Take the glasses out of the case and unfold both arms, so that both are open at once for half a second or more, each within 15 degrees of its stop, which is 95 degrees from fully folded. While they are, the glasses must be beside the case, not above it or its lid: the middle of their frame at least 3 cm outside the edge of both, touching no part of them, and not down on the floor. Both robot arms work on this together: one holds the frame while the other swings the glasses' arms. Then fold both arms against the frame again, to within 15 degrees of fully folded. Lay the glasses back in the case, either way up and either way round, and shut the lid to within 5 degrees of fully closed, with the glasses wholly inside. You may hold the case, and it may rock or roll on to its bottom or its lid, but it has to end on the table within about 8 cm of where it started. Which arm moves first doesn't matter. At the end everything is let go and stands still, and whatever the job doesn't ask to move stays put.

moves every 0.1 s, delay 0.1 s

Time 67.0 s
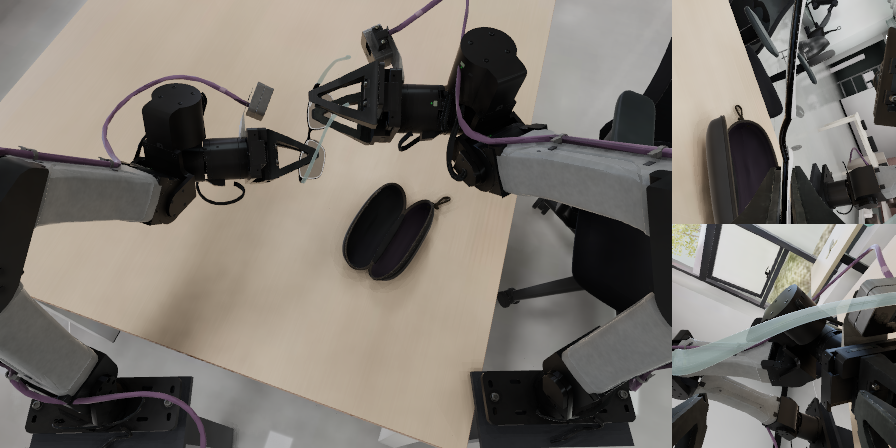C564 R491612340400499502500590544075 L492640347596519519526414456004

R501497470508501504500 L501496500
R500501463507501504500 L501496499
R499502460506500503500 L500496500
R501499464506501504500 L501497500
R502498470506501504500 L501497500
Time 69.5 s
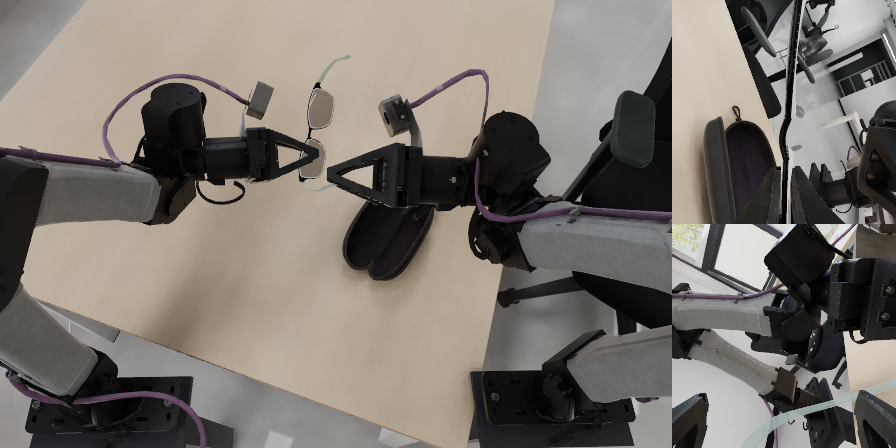C564 R497617323400495504498587550075 L492640347597518519525414455004

R502498498
hold
hold
hold
hold
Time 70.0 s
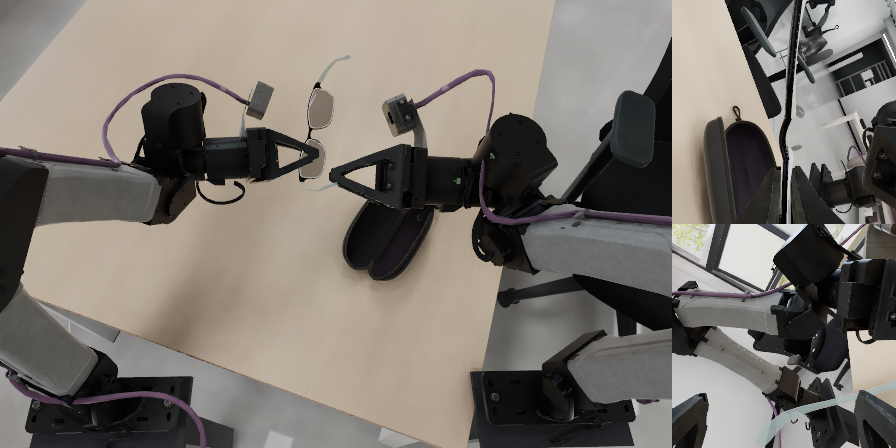C564 R497617323400494503497586550075 L492640347597518519525415454004

R498508491
R496514480
R489518473
R482514471
R474502490503502501500
R471495508503504501500
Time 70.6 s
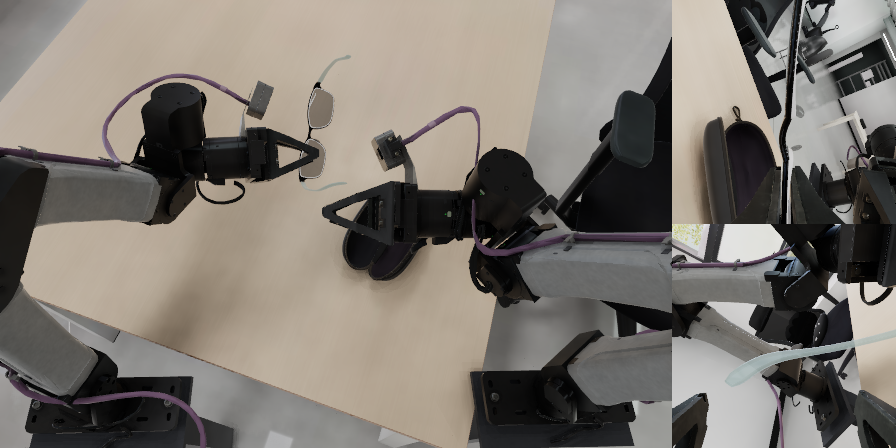C564 R494623312400496499496588548075 L492640347597518519525415454004

R479491531503505501500
R488490544503504500500
R495495535502503499500
R499498535
R498501535
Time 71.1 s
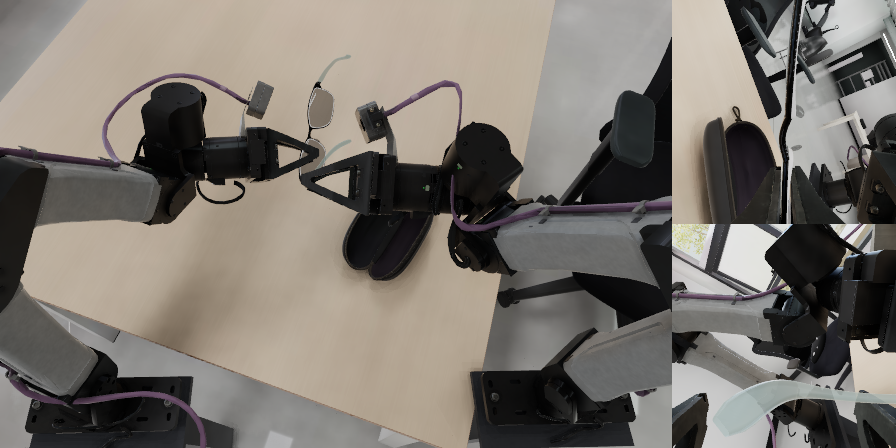C564 R489619323400494504496586550075 L492639347597518519525415454004

R497503529
R497504531
R496505531499498498500
R496505538
R497506540498499498500
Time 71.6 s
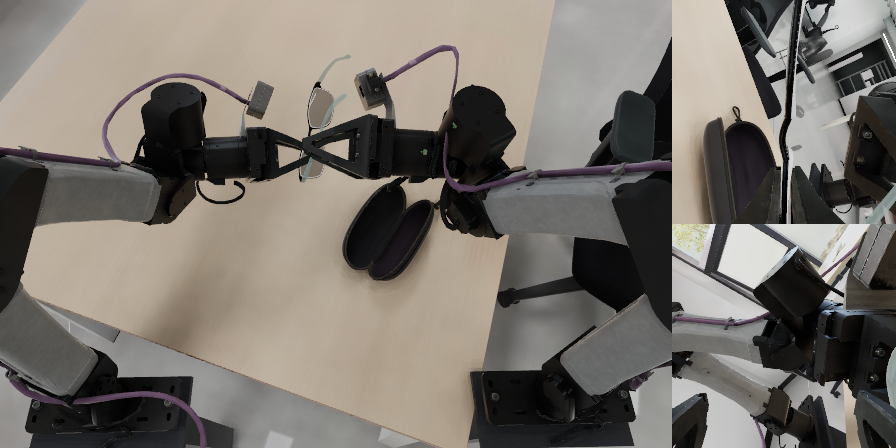C564 R489617337400493504497585552075 L492639347597518519525415454004

R505498527497498498500
R512489517497498498500
R523476513497498498500
R530463513498498499500
R528452521
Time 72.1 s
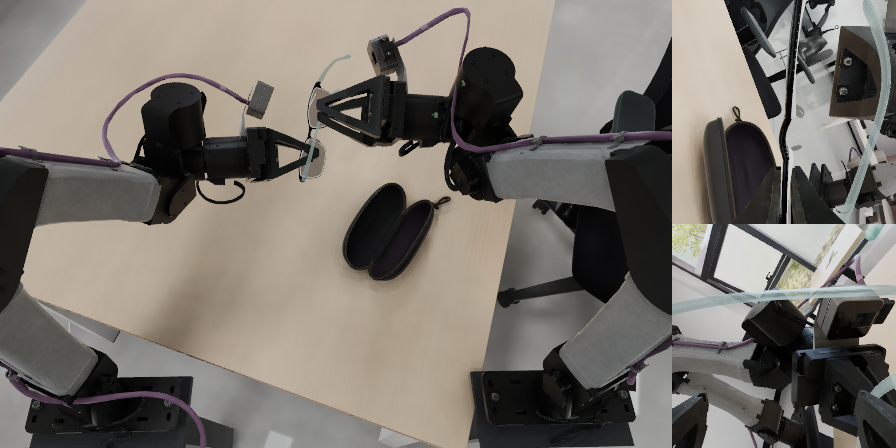C564 R496612347400495505498586551075 L492639347597518519525415454004

R521452528499497499500
R504464529496497498500
R492476527493497498500
R478500515491497497500
R469518505490498497500
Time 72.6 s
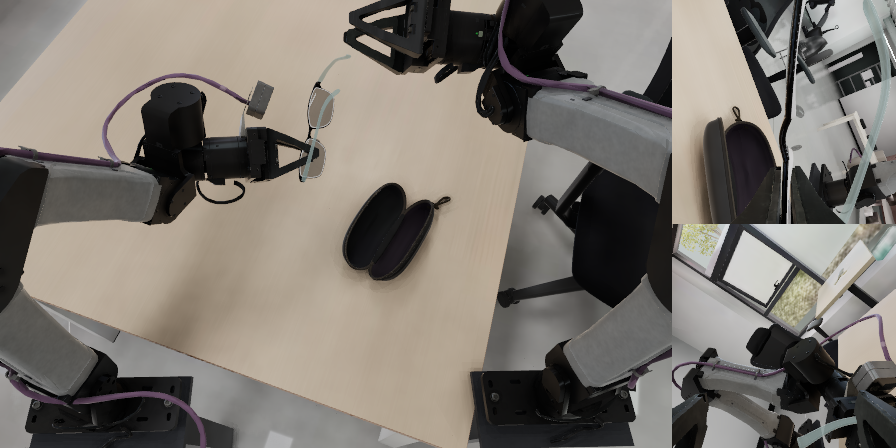C564 R501592357400492504495582557075 L492639347597518519525415454004

R471533490491499497500
R477538483494500498500
R488533490496502498500
R491528489
R489525487503503501500
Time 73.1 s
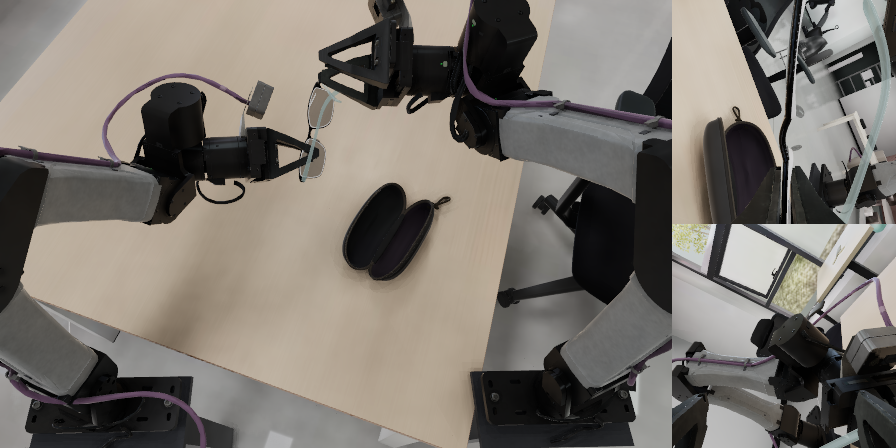C564 R494604351400496501497588547075 L492639347597518519525415454004

R490522487503502501500
R489521488503502501500
R490517493505502501500
R490521493504502501500
R490521495
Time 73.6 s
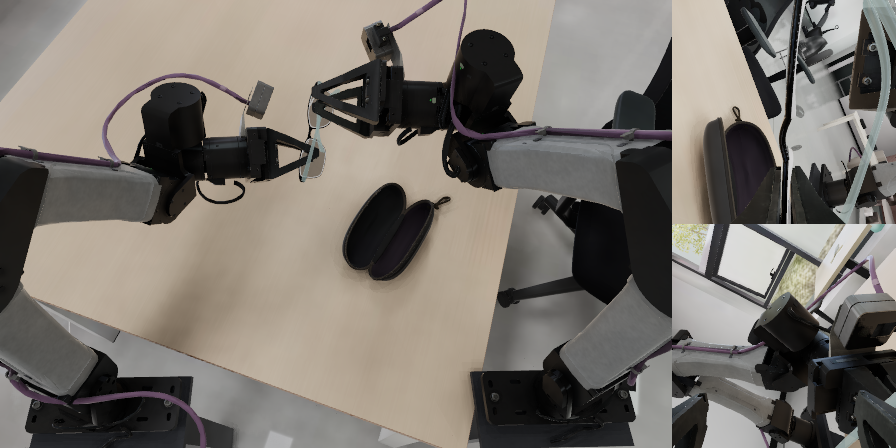C564 R492612345400495502496587549075 L492639347597518519525415454004

R491521497
R492519498
R492517498
R492517498
R492518497
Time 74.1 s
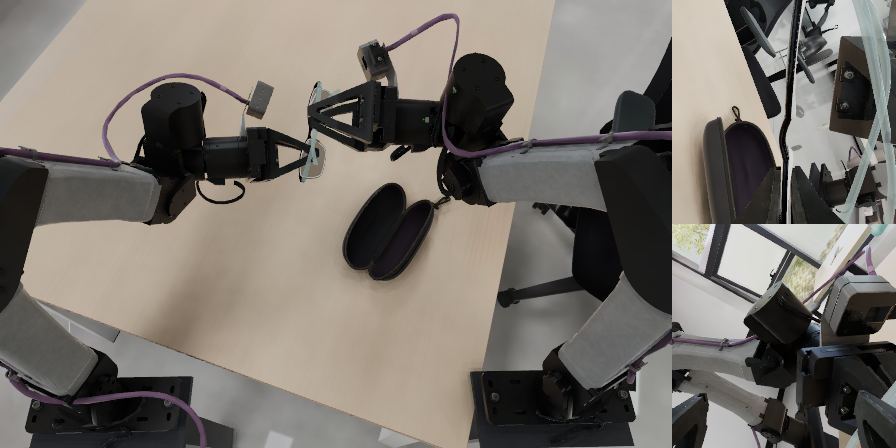C564 R490616344400494503496586550075 L492639347597518518524415454004

R491519496
R491519495
R492518495498499498500
R493515497
R495512500
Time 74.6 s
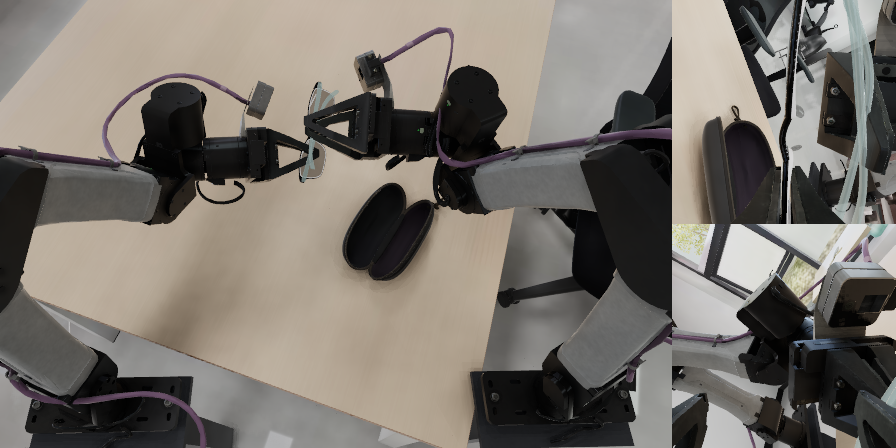C564 R489619342400493503496586551075 L492639347597518518524415454004

R495511500
R495511500
R495511500
R495510501
R497507501
R499503502
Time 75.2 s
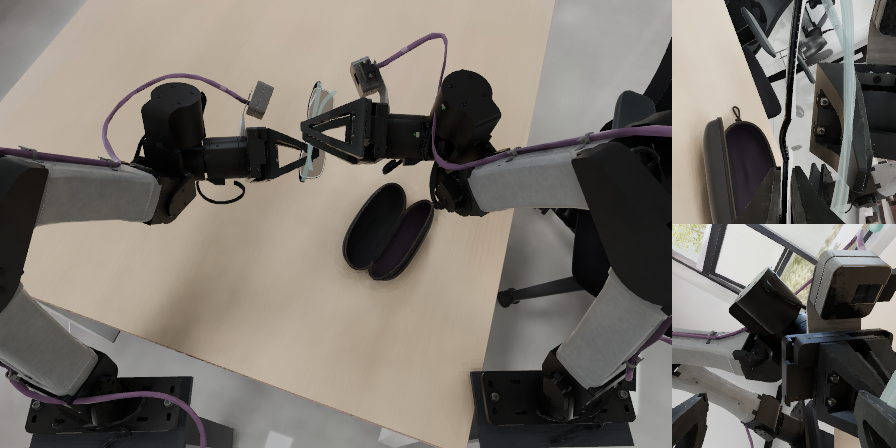C564 R488622342400495503497587550075 L492639347597518519525415454004

hold
hold
hold
R512498499
R524496497
R537497495501500498465
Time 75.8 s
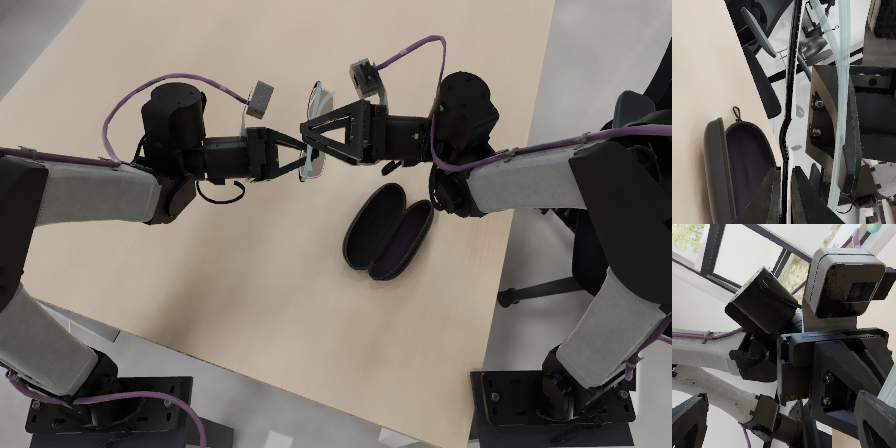C564 R489623342400496503498587549075 L492640347596518519525414455004

R546494494503500498465
R543491492505498498482
R539497484509497494500 L504501497501501506497
R537505478511497489500 L507503495502500512497
R532508477511497488500 L508503495502500515497
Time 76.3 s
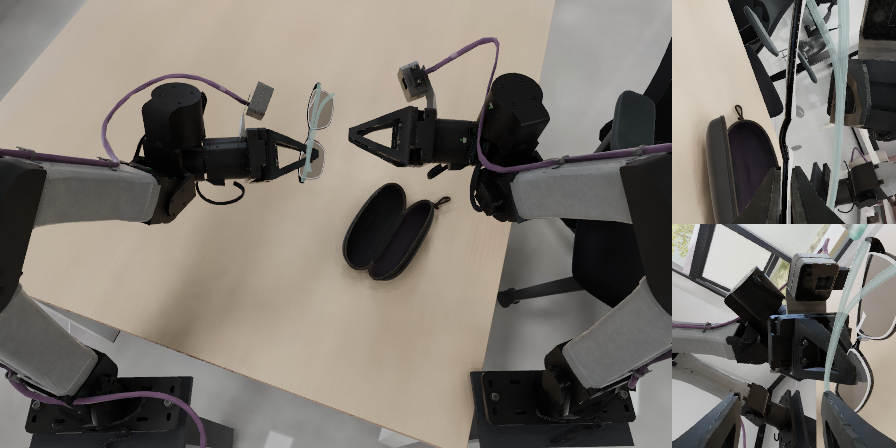C564 R506624341400502508506585553041 L492640346596522519528416454004

R531513477510497487500 L511507494502499519497
R531520477508497486500 L510515494501498524497
R533524476507498485500 L510521492500497528497
R533522474508498486500 L508522492500496530497
R531519473510497486500 L505523492500496531497
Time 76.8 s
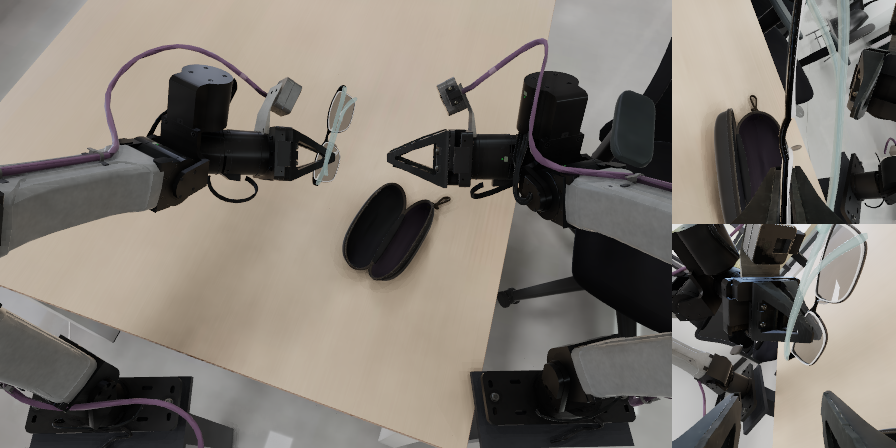C564 R519630336403519512522574564041 L498639343588542520546428449004

R530516474510497487500 L504523492500496531497
R528513475511498486500 L502522492501495531497
R527512476512499486500 L502522492501495532497
R526511476512499486500 L501524492500495533497
R525512477512499486500 L500527494500495533497
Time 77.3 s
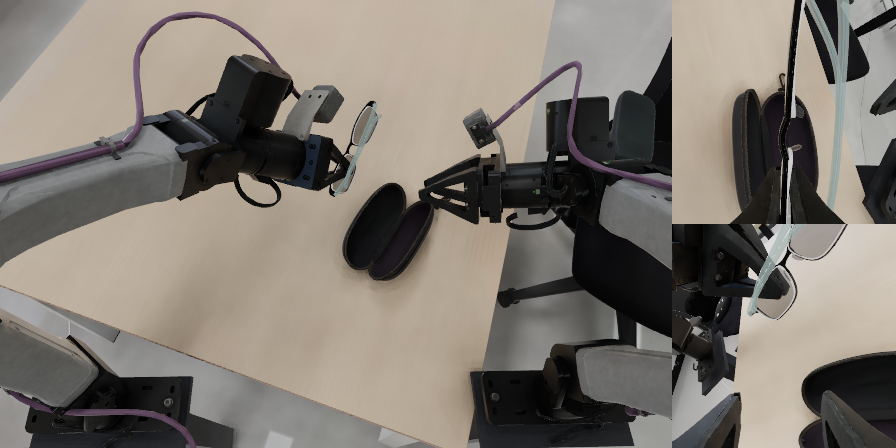C564 R530638329408535516535559573041 L504639340571566525567449446004

R524514477511500486500 L498530493499495534497
R522516476510500487500 L496531492499495535497
R521516476509501487500 L496529492500495535497
R521516477509501487500 L496527492501495534497
R520515478509501487500 L494527491501494534497
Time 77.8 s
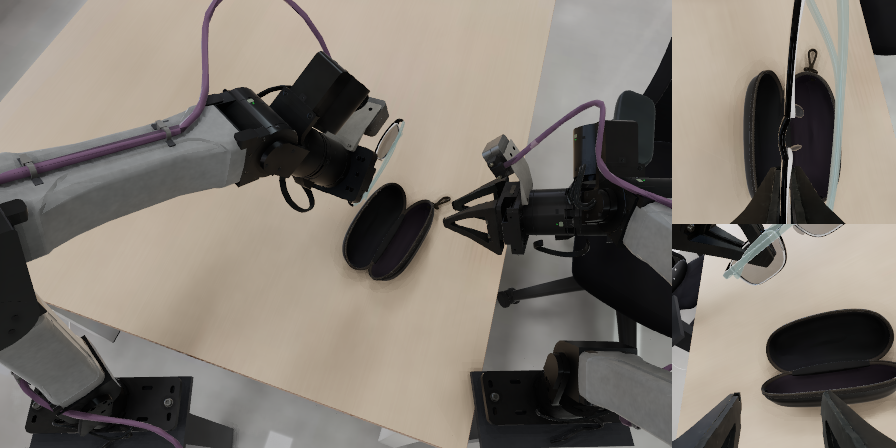C564 R539644323416549525546539580041 L511643337546585528580475445004

R520515478509501487500 L493527491501494535497
R519516478509501487500 L492527491501493535497
R519516478509501487500 L491526491502493535497
R518516479508501487500 L488530490502493536497
R516514481507501489500 L486531490502493534497
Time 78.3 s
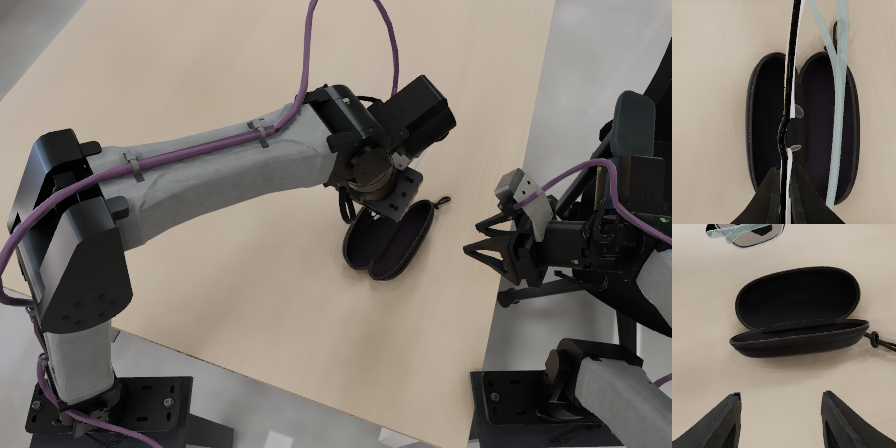C564 R548651316428560535554516583041 L517647334516593532584504446004

R511510484504501492500 L482527492501494529497
R507508486502500495500 L478526494501494522497
R504505488501500497500 L477521498501495516497
R503505489500500499500 L481520499501496512497
R502503490500501499500 L483523499500497511497
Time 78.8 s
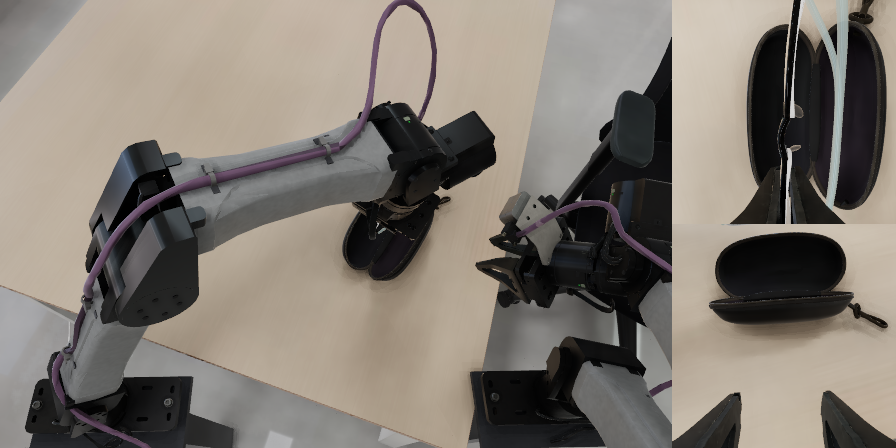C564 R552654313435565540555504583041 L517652332500594534584519449004

R501502491500501500500 L484525498500497511497
R501502491500501500500 L487526499500497510497
R501502491500501500500 L488526500500497510497
R501502492 L488526499500497509497
R499501493 L487523499500497509497
